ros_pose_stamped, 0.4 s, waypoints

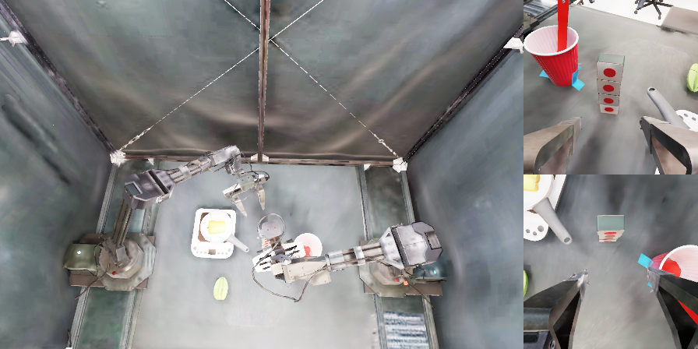R 17 -52 196, 46 12 -88, 33 -94 4, 57. L 160 14 144, -76 -38 -53, -46 89 2, 58. Camera -220 5 1234, 43 -1 -90, 2 -100 2
right_pose: {position: {x: 0.0169, y: -0.0525, z: 0.1963}, orientation: {x: -0.955, y: -0.165, z: -0.245, w: 0.022}}
right_gripper: {position: 0.0570}
left_pose: {position: {x: 0.1598, y: 0.0142, z: 0.1442}, orientation: {x: 0.209, y: -0.849, z: 0.107, w: 0.472}}
left_gripper: {position: 0.0577}

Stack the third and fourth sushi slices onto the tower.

right_pose: {position: {x: 0.0144, y: -0.0509, z: 0.2015}, orientation: {x: -0.955, y: -0.166, z: -0.244, w: 0.032}}
right_gripper: {position: 0.0581}
left_pose: {position: {x: 0.1597, y: 0.0140, z: 0.1441}, orientation: {x: 0.209, y: -0.849, z: 0.107, w: 0.473}}
left_gripper: {position: 0.0583}
